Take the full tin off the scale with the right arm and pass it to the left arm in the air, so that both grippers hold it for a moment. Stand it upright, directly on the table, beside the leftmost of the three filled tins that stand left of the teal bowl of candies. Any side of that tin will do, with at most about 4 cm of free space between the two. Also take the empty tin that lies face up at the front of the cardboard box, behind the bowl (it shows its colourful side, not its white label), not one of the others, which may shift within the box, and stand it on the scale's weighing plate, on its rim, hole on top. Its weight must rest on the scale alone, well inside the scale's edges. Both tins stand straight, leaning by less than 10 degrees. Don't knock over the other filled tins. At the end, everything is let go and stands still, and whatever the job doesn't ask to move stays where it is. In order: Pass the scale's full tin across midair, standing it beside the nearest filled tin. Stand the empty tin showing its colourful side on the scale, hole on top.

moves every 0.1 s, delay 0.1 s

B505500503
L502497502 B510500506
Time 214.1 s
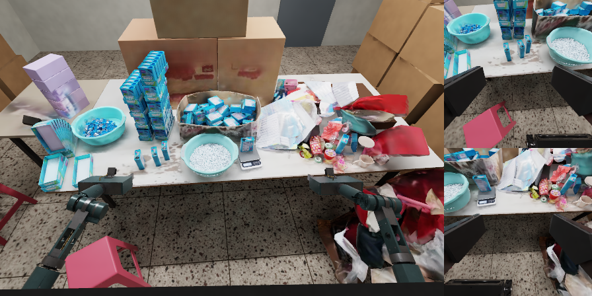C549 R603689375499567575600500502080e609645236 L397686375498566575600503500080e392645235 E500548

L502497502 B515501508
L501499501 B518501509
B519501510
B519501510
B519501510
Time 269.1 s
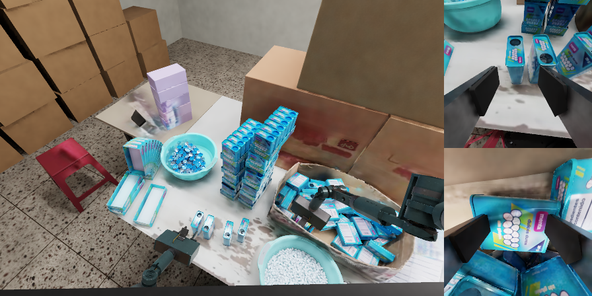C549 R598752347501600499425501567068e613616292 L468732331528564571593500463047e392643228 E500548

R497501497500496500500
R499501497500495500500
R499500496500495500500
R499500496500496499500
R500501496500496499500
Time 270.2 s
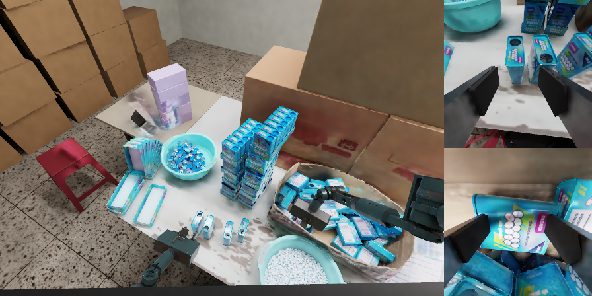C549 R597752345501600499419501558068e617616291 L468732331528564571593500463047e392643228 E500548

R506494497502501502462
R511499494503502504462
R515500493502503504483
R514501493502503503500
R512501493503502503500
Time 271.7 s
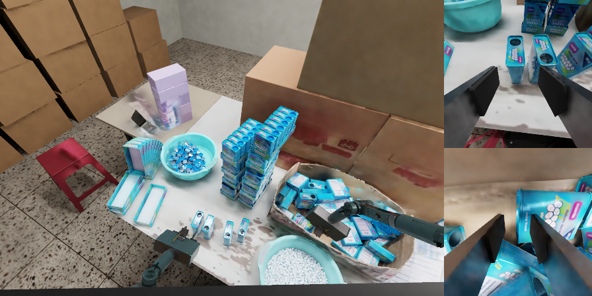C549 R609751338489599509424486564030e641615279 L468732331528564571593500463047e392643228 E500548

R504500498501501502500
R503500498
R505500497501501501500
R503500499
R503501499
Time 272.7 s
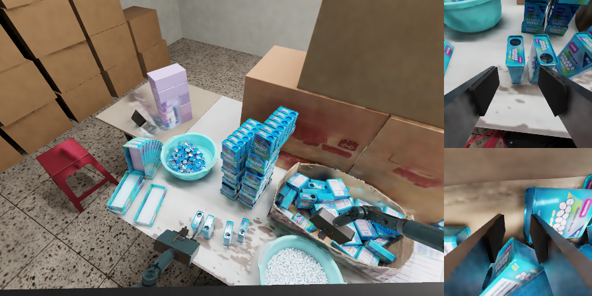C549 R612752336486598511425482564030e644615276 L468732331528564571593500463047e392643228 E500548

hold
hold
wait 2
R497501501
R495503502500499500500
R497502501
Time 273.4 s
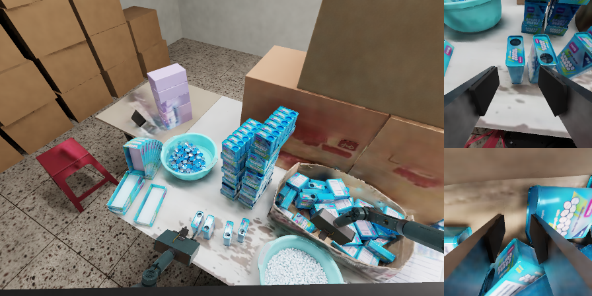C549 R612753336487598511425483564030e644616276 L468732331528564571593500463047e392643228 E500548

R499502500
R500503500
R502502498
R503501497501500501500
R502501497
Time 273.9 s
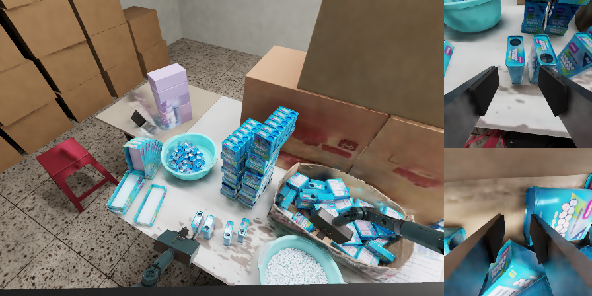C549 R611753337486598512425481564030e642617276 L468732331528564571593500463047e392643228 E500548

R503501497501500501500
R503501497
R503501496500500501500
R503501496501500502500
R504502496
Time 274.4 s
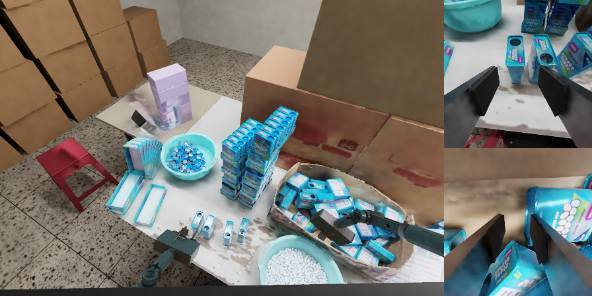C549 R612753336483597514426478563030e644617274 L468732331528564571593500463047e392643228 E500548

R504502496
R503501496
R503502496
R503502497
hold
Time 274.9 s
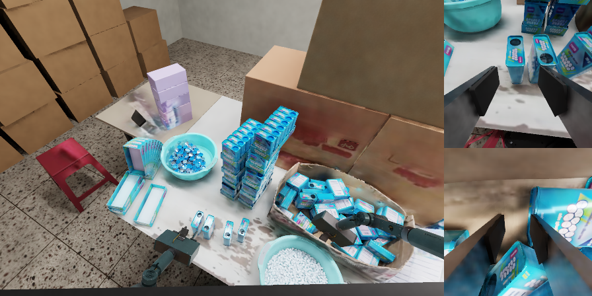C549 R613754335482597515426476563030e645617272 L468732331528564571593500463047e392643228 E500548

hold
hold
hold
R501499498501500500500
R502499497
R503500496
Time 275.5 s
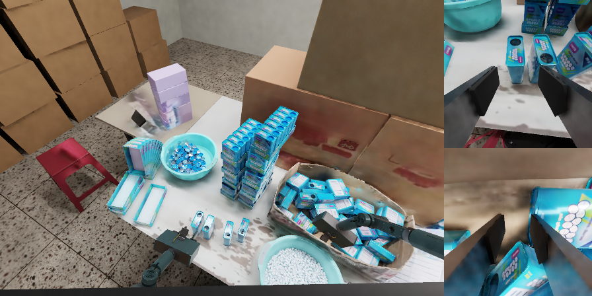C549 R613754334482597516426476562030e646617272 L468732331528564571593500463047e392643228 E500548

hold
hold
hold
hold
R500501500500499501500
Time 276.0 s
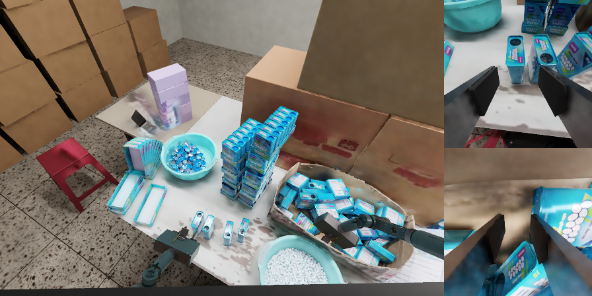C549 R615754334482597515426477563030e647617271 L468732331528564571593500463047e392643228 E500548

R501502500
hold
hold
hold
hold
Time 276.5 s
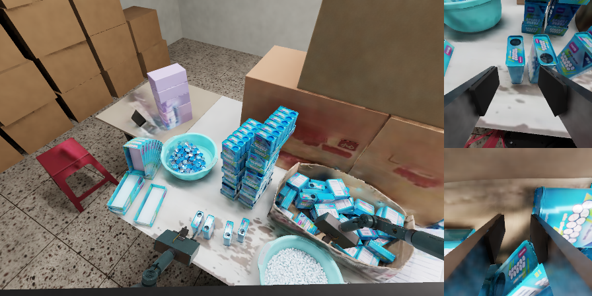C549 R615754334482597515425476562030e647617271 L468732331528564571593500463047e392643228 E500548

R500500500499500500500
R501500499
hold
hold
hold
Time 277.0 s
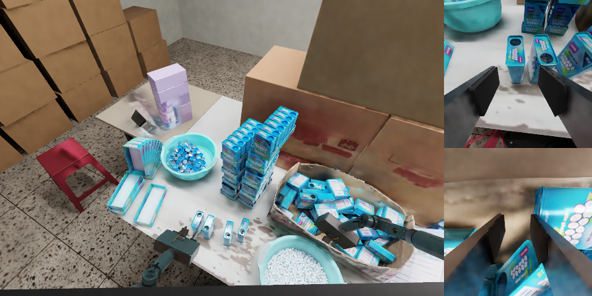C549 R616754333482597515425477562030e646617271 L468732331528564571593500463047e392643228 E500548

hold
R501501498500500499500
R502502497
R501501498
hold
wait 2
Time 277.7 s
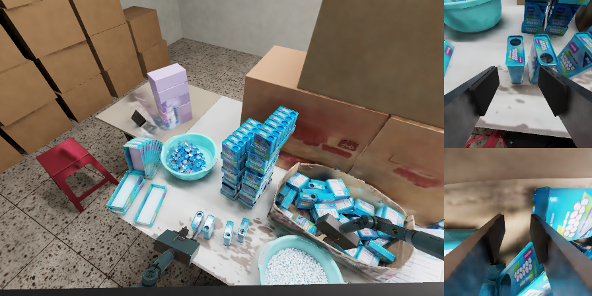C549 R616755333483597515425477562030e646617271 L468732331528564571593500463047e392643228 E500548

hold
R497501504499498499500
R494502506499496498500
R491501508499497499500
R492500508499499499500
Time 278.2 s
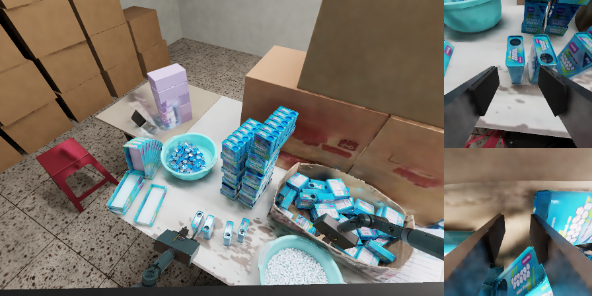C549 R615756333484598512423480560030e645618272 L468732331528564571593500463047e392643228 E500548

R494500506
R497494502499500499500
R501488499
R502487501500500499500
R501494501
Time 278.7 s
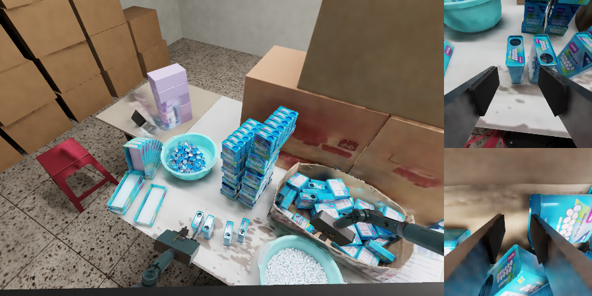C549 R612753334486598511422482560030e644616275 L468732331528564571593500463047e392643228 E500548

R497498502
R497499503
R497499503
R496499503
R496499503
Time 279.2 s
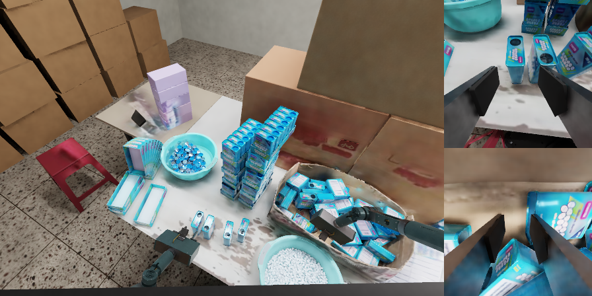C549 R612752335486598511422482560030e645615276 L468732331528564571593500463047e392643228 E500548

R497499503
R499499502
R500501500
R501503499
R502503498
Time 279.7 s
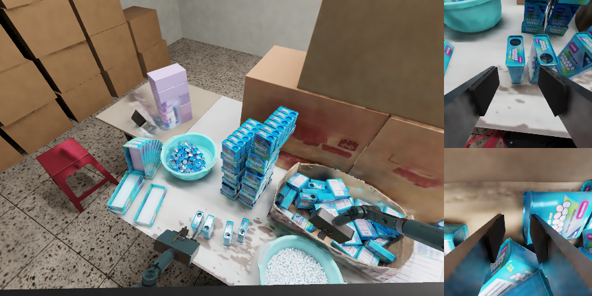C549 R611751336486598511422483560030e644615276 L468732331528564571593500463047e392643228 E500548

R502503498
R501502499
hold
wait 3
R500501503499499500500
R500503505499498500500
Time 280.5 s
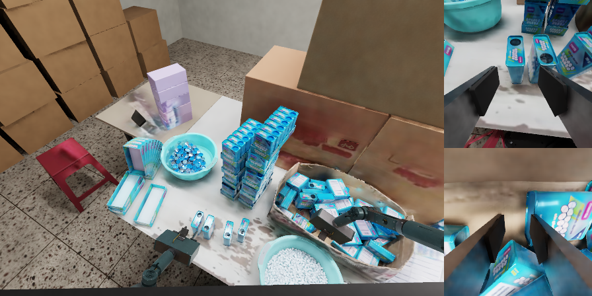C549 R612753336486599510422483560030e643616276 L468732331528564571593500463047e392643228 E500548

R499502505
R500502502
R501502500
R501502499501500501500
R502501497
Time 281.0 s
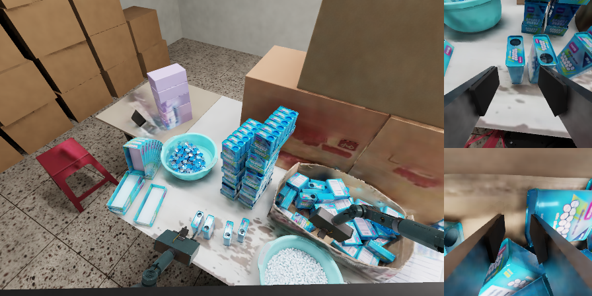C549 R612753338485598510421482559030e641617277 L468732331528564571593500463047e392643228 E500548

R503501497
R504501497501500501500
R503501497
R503501496501500501500
R503501497
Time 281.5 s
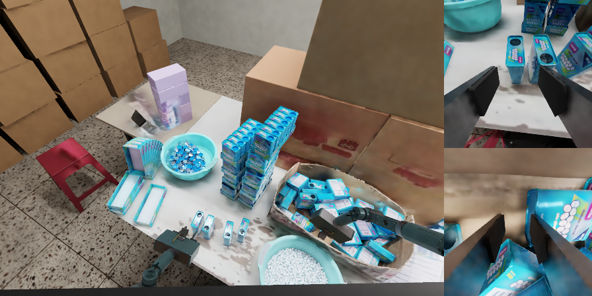C549 R612753337483598513422479558030e642617275 L468732331528564571593500463047e392643228 E500548

R504502496501500502500
R502501497
R503501497
R503501497
R503501497
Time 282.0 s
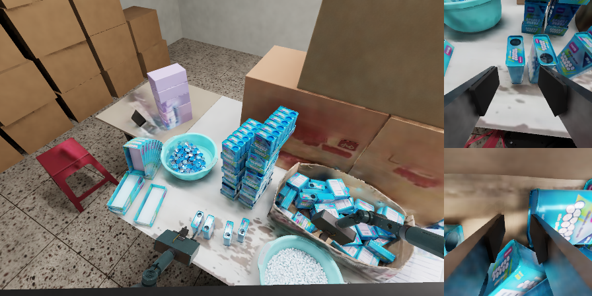C549 R613754336481597514422476558030e644618273 L468732331528564571593500463047e392643228 E500548

R504501497
R502500498
hold
hold
hold
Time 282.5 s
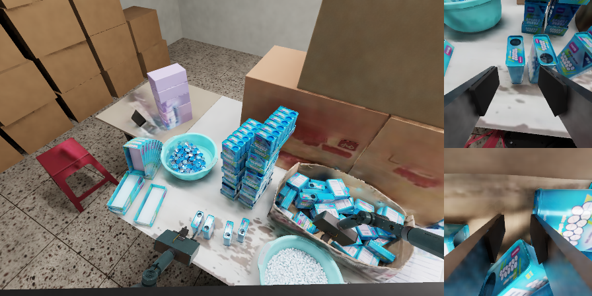C549 R614754335481597514422477558030e644618272 L468732331528564571593500463047e392643228 E500548

hold
R500501499
R501502498
R501501499
hold
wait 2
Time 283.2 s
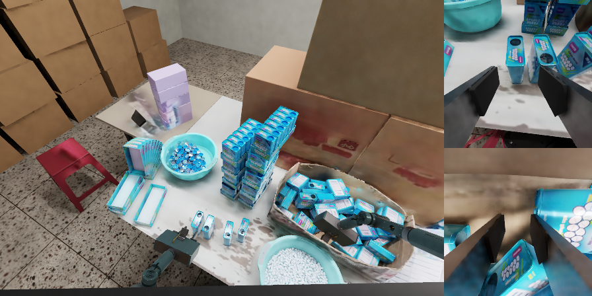C549 R615754335481597514422477558030e645618272 L468732331528564571593500463047e392643228 E500548

hold
R501501499
R501501498
hold
hold
hold
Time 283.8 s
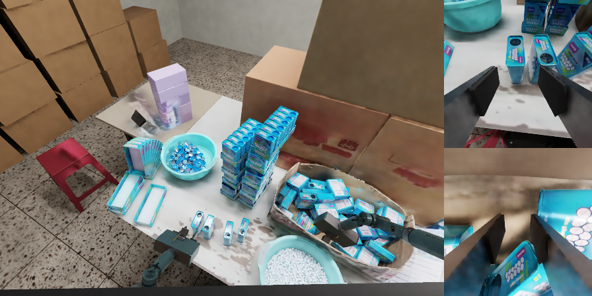C549 R615755334482597513422477558030e645618272 L468732331528564571593500463047e392643228 E500548

hold
R498500503499499499500
R495501506498499497500
R492500508
R490500508500499500500
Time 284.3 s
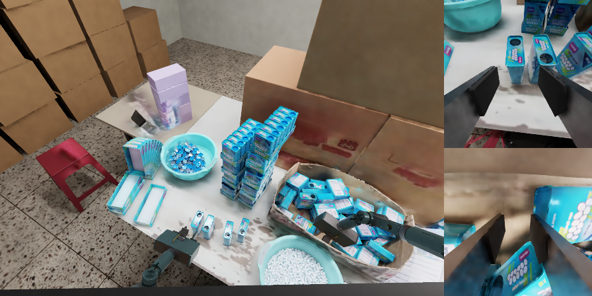C549 R615755335484598511421481558030e643618274 L468732331528564571593500463047e392643228 E500548

R490500507500498500500
R490500507500497500500
R489500509
R489501508
R488500508
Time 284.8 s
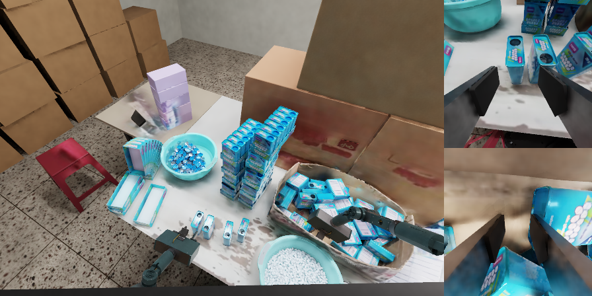C549 R610756338485598510419481556030e638619277 L468732331528564571593500463047e392643228 E500548

R491500507
R491501507
R491501506
R491501506
R491501505
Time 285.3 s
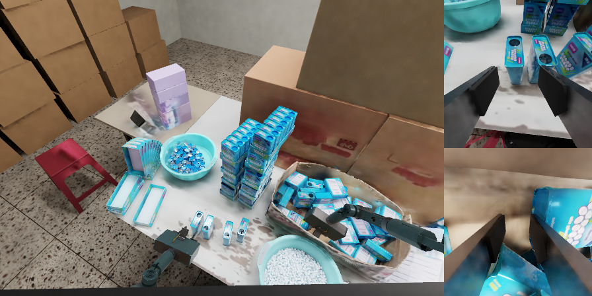C549 R608757340485598510419482556029e633620279 L468732331528564571593500463047e392643228 E500548

R494501504
R494501504
R493501504
R493501504501500501500
R493501504
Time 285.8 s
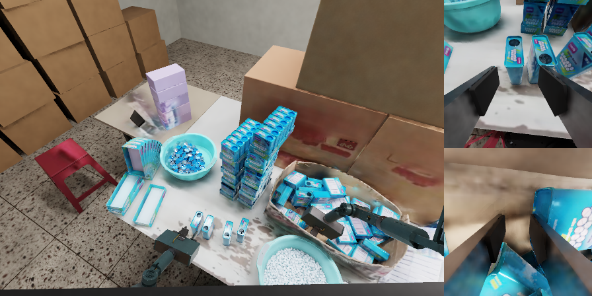C549 R605758342485598510419482556029e629621281 L468732331528564571593500463047e392643228 E500548

R495501504
R495500504
R494500504
R494501503501499501500
R495501503
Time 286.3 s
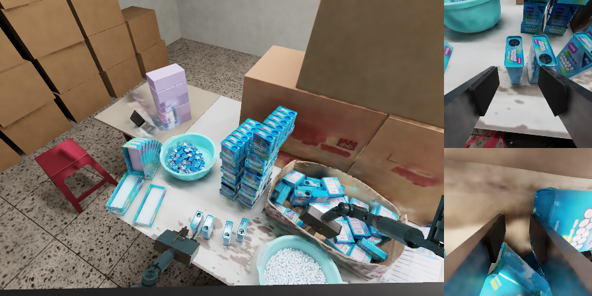C549 R603758343484598510419481556029e627621281 L468732331528564571593500463047e392643228 E500548

R495501503
R494501504
R494501504
R494501504
R494501504
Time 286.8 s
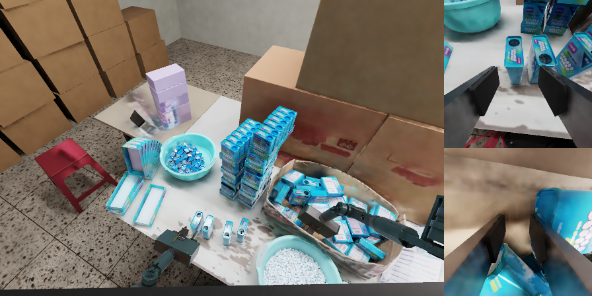C549 R602759344484598511419481556029e624622282 L468732331528564571593500463047e392643228 E500548

R495500503
R497499502
R498499502
R498500501
R498500501
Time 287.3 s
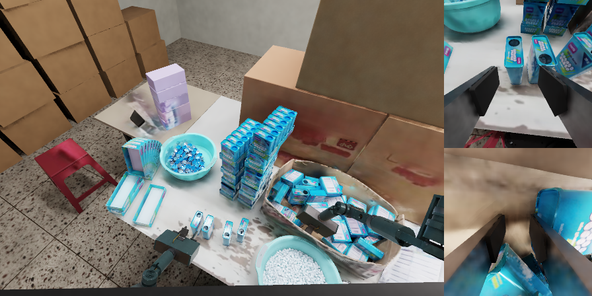C549 R601759345484598511419480556029e622622283 L468732331528564571593500463047e392643228 E500548

R498499501
R498500501
hold
hold
hold
hold
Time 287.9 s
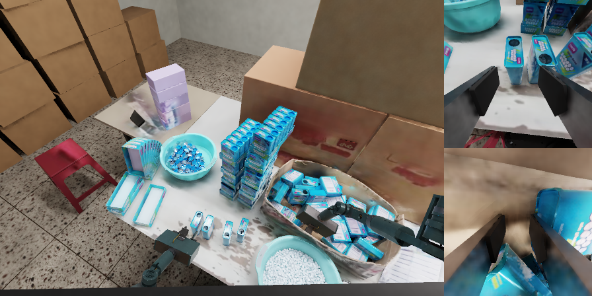C549 R600759345484598511419480556029e623622283 L468732331528564571593500463047e392643228 E500548

R500494498
R501488497
R502489497
R502489497
R502488497
R503487498
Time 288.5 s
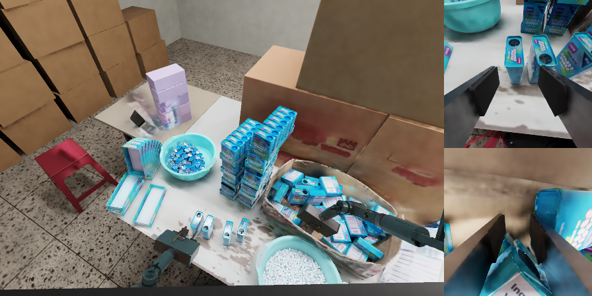C549 R600754344483598511419480555029e632619281 L468732331528564571593500463047e392643228 E500548

R503486498
R502486497
R502487497
R502487497
R504490498
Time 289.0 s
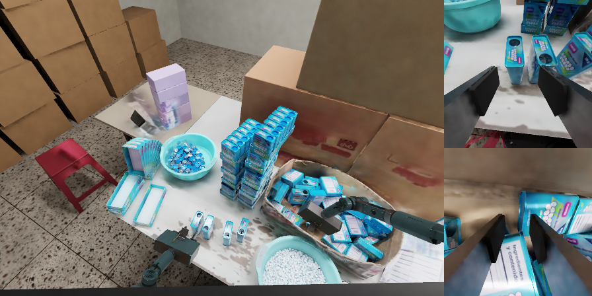C549 R598746343482598512419478555029e640614281 L468732331528564571593500463047e392643228 E500548

R504489499
R504487498499500499500
R504487498498501498500
R504487499
R503487499499500498500
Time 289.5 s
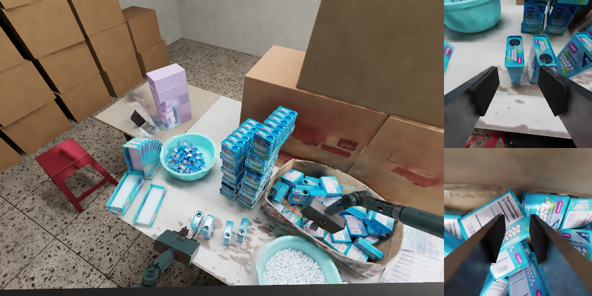C549 R600739342484598511419480556029e646610281 L468732331528564571593500463047e392643228 E500548

R503489498
R503489499
R504488498499500499500
R504486499499500498500
R504486499
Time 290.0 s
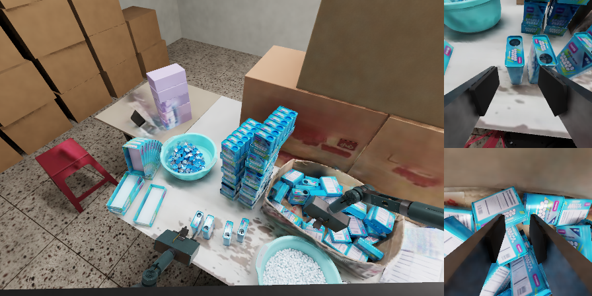C549 R601733341486599509419483556029e650605282 L468732331528564571593500463047e392643228 E500548

R504487499499500498500
R504490499
R503489499
R503487498499500498500
R504487499
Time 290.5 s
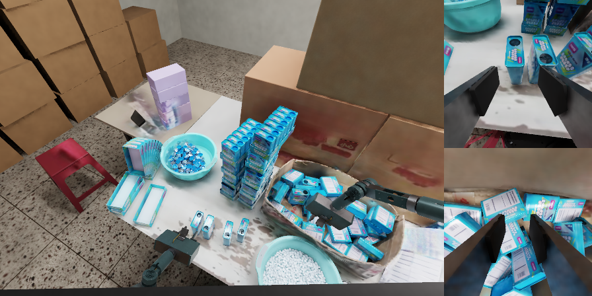C549 R602726339488599508418486556029e654601282 L468732331528564571593500463047e392643228 E500548

R503486499499500499500
R503487498
R503489499499500498500
R503495500
hold
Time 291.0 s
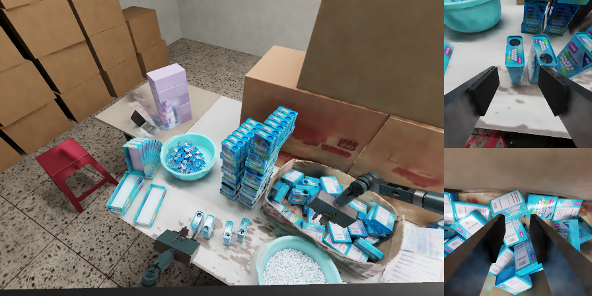C549 R603720339491599506418489556029e657597283 L468732331528564571593500463047e392643228 E500548

hold
hold
R516504492498503500500e507499493
R554510471493510500500e521496476
R594512449488516499500e535491460
R617507436487519498500e539483451
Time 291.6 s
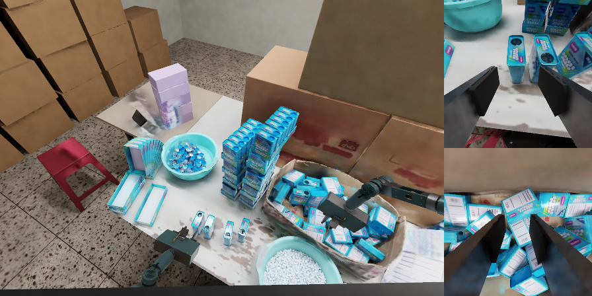C549 R617721331490600500423493564029e662595277 L468732330528564571593500463047e393643228 E500548

R608497442489517497500e534479455
R573494460493511497500e521484471
R531496484498505499500e509492488
R506500497
hold
